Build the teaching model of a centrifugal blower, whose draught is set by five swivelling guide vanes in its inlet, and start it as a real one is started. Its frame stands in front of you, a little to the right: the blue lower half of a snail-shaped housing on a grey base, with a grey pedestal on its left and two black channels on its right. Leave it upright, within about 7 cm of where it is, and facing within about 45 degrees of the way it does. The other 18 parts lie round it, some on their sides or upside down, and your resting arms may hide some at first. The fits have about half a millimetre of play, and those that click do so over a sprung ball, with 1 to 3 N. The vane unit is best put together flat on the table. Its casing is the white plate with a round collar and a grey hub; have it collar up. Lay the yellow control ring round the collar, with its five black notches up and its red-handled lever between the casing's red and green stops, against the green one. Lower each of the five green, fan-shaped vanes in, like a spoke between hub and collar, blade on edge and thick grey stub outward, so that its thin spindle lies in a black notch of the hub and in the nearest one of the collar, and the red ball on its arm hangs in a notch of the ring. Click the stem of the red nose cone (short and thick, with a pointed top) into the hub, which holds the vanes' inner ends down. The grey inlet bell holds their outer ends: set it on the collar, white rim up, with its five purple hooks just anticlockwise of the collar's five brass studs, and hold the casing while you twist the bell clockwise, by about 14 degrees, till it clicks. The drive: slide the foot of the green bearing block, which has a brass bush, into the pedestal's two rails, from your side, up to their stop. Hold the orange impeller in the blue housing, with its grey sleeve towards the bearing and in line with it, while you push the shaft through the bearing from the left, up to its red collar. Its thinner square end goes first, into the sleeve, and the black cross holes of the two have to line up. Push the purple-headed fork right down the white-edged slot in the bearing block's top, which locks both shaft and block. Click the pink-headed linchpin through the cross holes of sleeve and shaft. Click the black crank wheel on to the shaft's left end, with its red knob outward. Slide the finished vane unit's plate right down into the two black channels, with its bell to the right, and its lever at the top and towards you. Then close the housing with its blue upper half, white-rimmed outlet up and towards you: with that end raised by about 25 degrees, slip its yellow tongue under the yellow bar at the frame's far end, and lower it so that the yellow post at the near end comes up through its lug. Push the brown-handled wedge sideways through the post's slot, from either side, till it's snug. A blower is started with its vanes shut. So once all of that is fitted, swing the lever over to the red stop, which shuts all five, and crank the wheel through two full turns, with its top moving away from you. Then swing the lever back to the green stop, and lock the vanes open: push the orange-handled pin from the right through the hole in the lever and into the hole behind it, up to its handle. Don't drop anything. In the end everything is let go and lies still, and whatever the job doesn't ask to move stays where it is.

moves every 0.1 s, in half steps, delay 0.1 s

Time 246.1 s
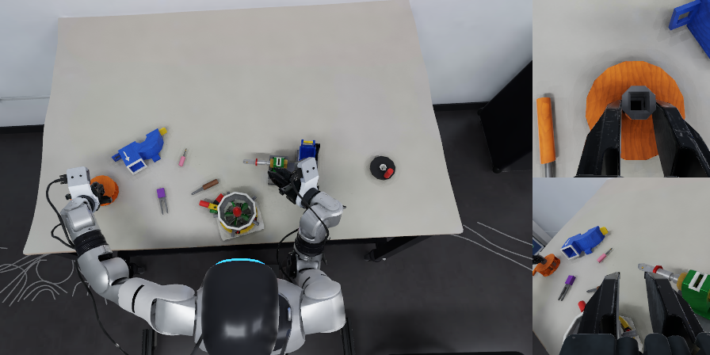C570 R503722336431532565571542556018e524731280 L384751335487577563598501520020e415709272

R578514513502496482500
R547508508500496490500
R550508508502498489500
R561510510501498484500
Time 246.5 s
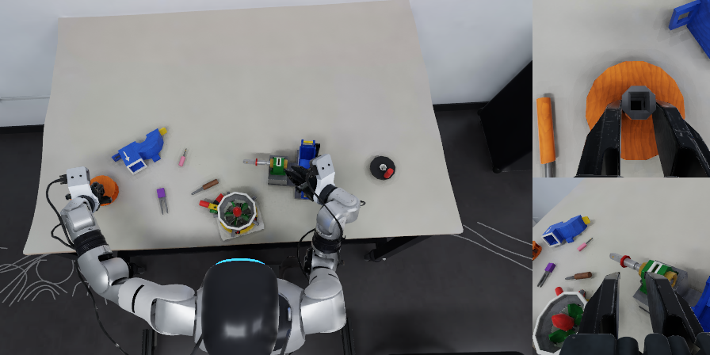C570 R514724337433538563574535557018e534730281 L384751335487577563598501520020e415709272

R581512513502498479500
R555506507501498487500
R554504506499498486500e553482491
R566504506499500481500e563476489
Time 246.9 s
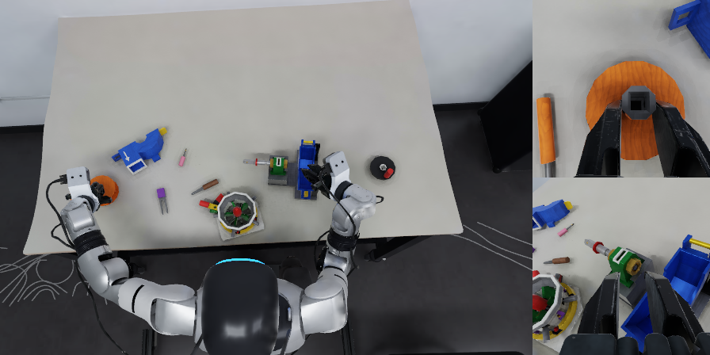C570 R524726339436545562576528559018e542728280 L384751335487577563598501520020e415709272

R582506507498498477500
R548504505499498488500
R558498502497502485500
R569494500496504481500
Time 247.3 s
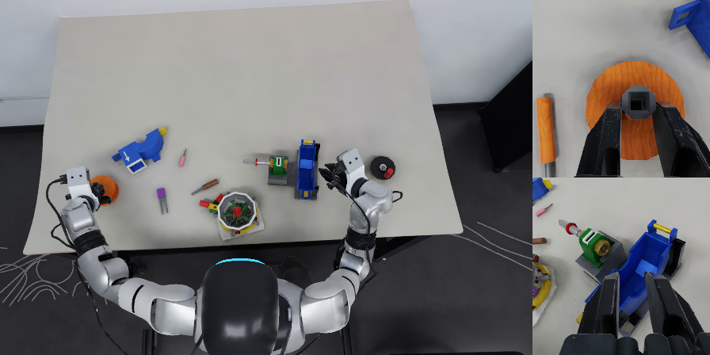C570 R536728339442554561579519559018e552723279 L384751335487577563598501520020e415709272

R589492500494504475500e561452485
R581482496494506475500e560446484
R575476490494508477500
R559478489494508482500
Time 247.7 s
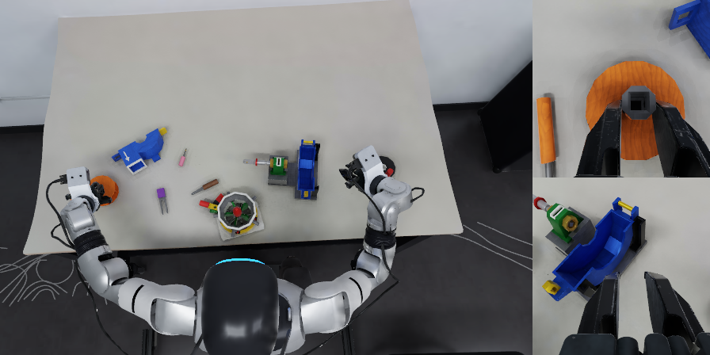C570 R550726338453566558582509556018e560716277 L384751334487577563598501520020e415709272

R549482492495508486500
R548462480492512481500e535444484
R552444470488518474500e542422480
R533456474490514483500
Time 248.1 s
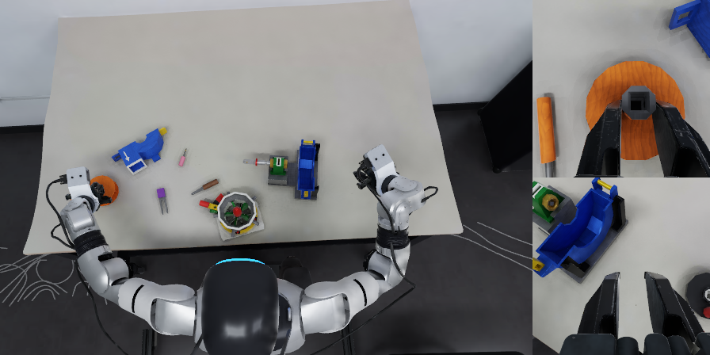C570 R559722334466576555586502551018e565709275 L384751334487577563598501520020e415709272

R513474491498508494500
R503488500
R508484504507504500500
R510482503507504500500
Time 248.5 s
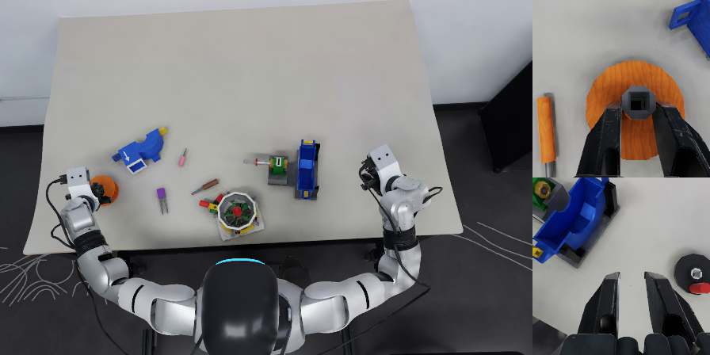C570 R559721333468579553587502550018e567704273 L384751334487577563598501520020e415709272

R510482503507504500500
R508488501
R506492501
R503496500
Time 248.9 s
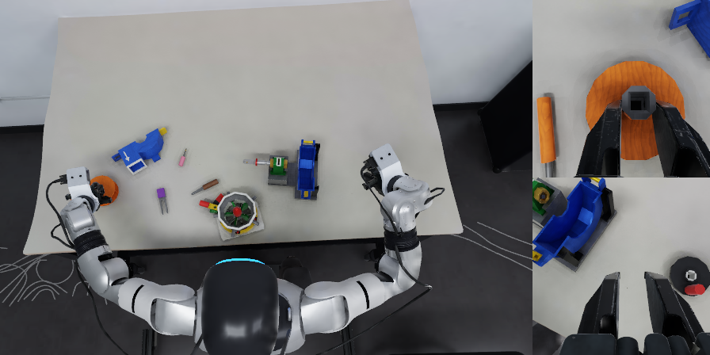C570 R560719333469577556587500548018e567703273 L384751334487577563598501520020e415709272

hold
hold
hold
R500500500500502507525 L501488502
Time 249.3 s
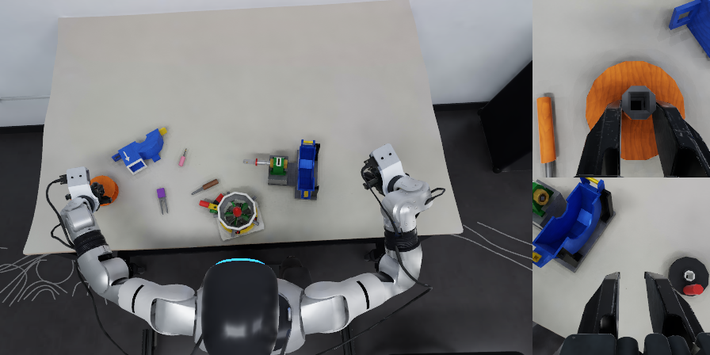C570 R560719333469577556588500548018e567704273 L384751334487577563598501520020e415709271

R500500500502502516525 L501476502
R486500501504502529515 L510458503502502499490
R470500499506502535500 L521444505505504496490
R456496500507502540500e494522495 L550434508514512492490
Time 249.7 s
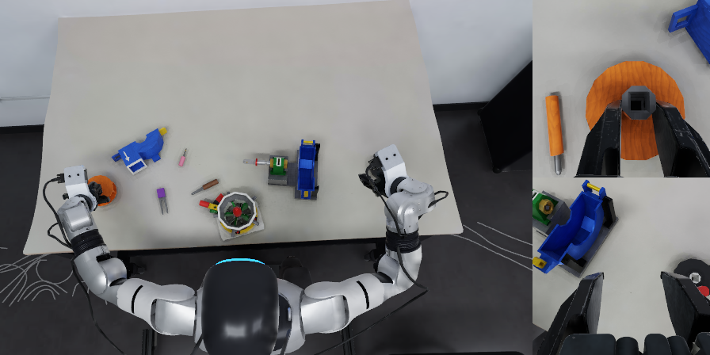C570 R558719333461571558588510546043e567706273 L384746334487577562598501519020e414708270

R447494499508504541500e492526496 L575430508519516489490
R433494496506502543500 L603426512527524486490
R426492497508502541500 L615420513531526485490
R422494495505502538500 L623424513533528484490
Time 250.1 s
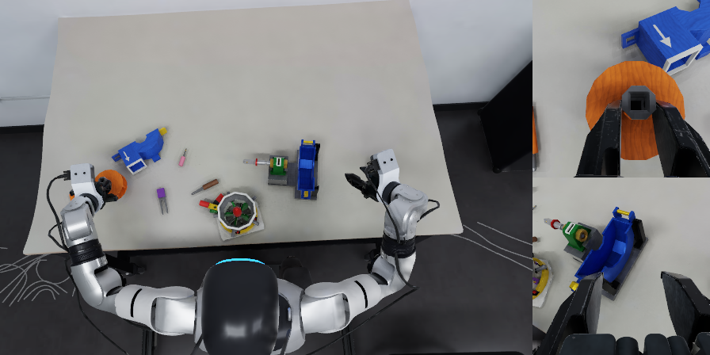C570 R548718333447557562584530545043e564712273 L398736334499571571599493508020e413710265

R424492493506502535500 L624428511533528484490
R420494491503500532500 L623436507533528484490
R405488488506496535500 L626444503532528482490
R404488490506496533500 L624450501531528485490
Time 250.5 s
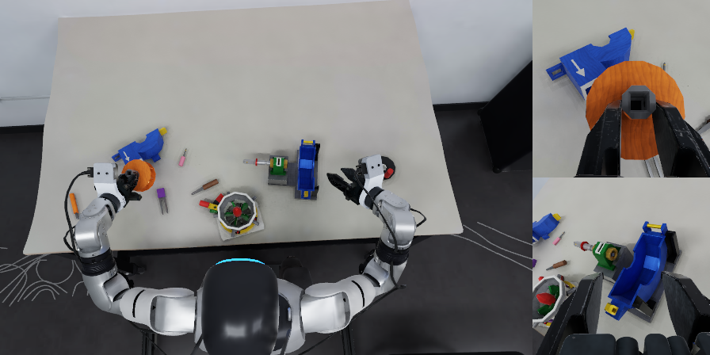C570 R534718333439543567578546542043e559720273 L423726336521554581597482487020e416717264

R410492488507496530500 L626458500530530483490e525536504
R413494489504496526500 L628464499530530483490e524534500
R413494489505496524500e468534486 L632466501532530482490
R417492491505496521500e481526477 L640474502530532481490
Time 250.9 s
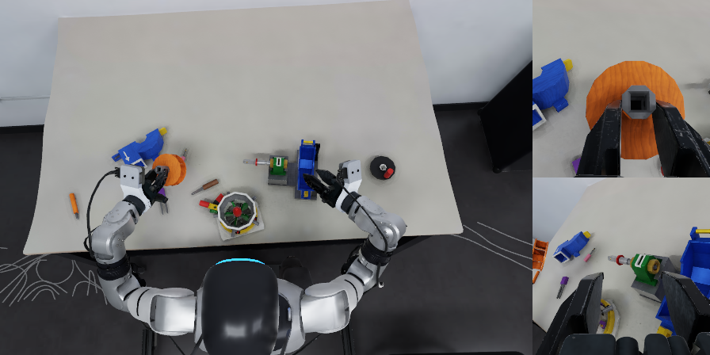C570 R521718332434531569571555543043e552727273 L445720336540537584591477467020e422725265

R416494494504496519500 L636480500532532482490
R418492500504496519500 L634486502530530483490
R425496502502496516500 L634490502532530482490
R442502505501496509500e477512502 L623498500528528484490
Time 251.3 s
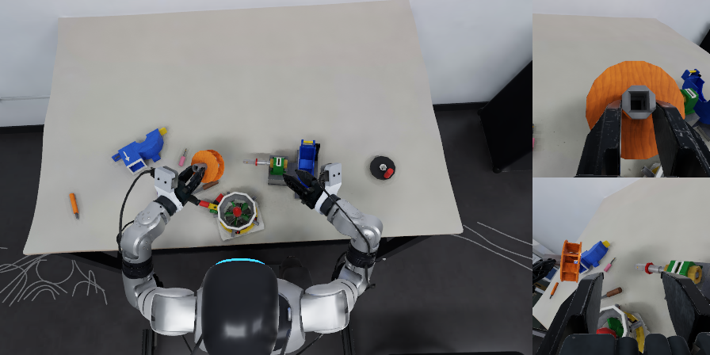C570 R509717333432523569566561544043e547730271 L467719337557518580581476447020e430731265

R453504510e484506505 L610504499528526487490
R463502510 L595506498522522489490
R467502509 L580508499519518492490
R473502507 L564508496514514492490
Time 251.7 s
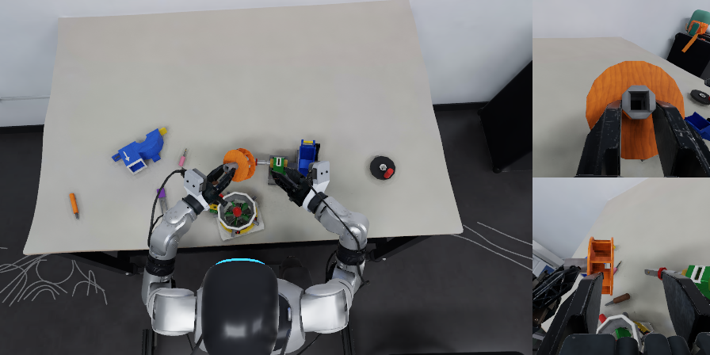C570 R506718335432523570566561544043e545731272 L481720337566506575574478436020e435735265

R476502505 L549506496511512492490
R480500500 L532502497507508493490
R483498497 L519498496504506495490
R484498495501496504500 L512494496
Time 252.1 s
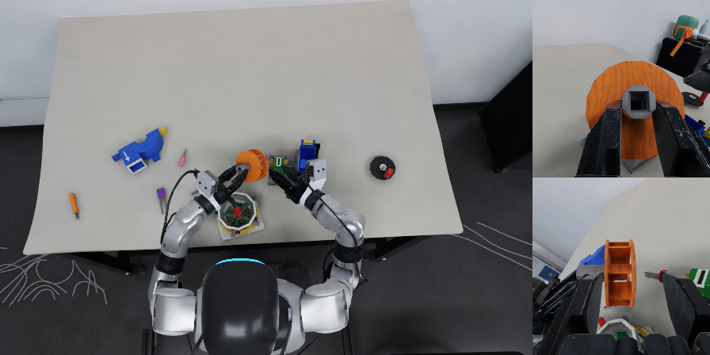C570 R505718336432523570566561544043e544731273 L485722337569502572571479433020e438736265

R484498495501496504500 L511492495
R484496495501496504500 L509494496
R489498495 L509492496
R493498497 L508494497
